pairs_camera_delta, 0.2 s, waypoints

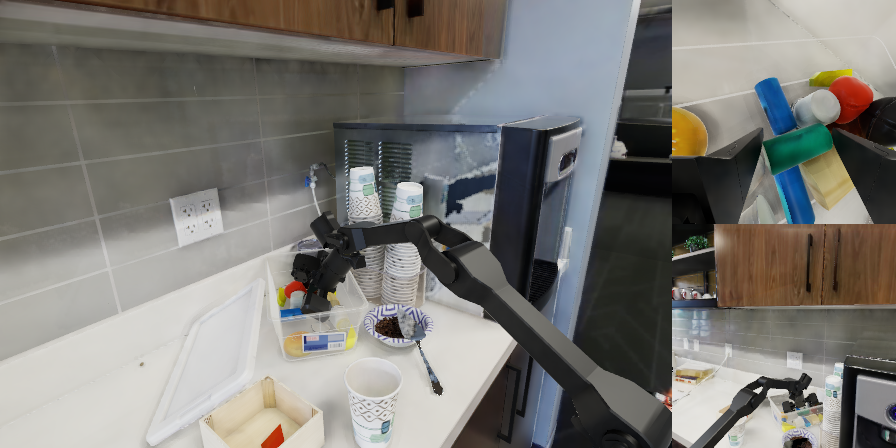R -66 184 912, -49 66 57, 14 -59 80, 61. Camera 513, -4 -95 -32

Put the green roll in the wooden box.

position x=+0 y=-34 z=-18 rotation rx=+1.1 ry=+1.5 rz=+1.7 grip=-7
